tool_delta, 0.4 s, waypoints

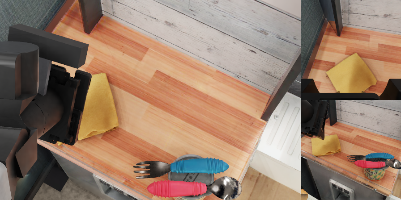R -129 677 243, 22 76 61, 95 -1 -32, 41. Camera 754, 0 93 37, 100 0 0

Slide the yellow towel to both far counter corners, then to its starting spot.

R508501560501507500501
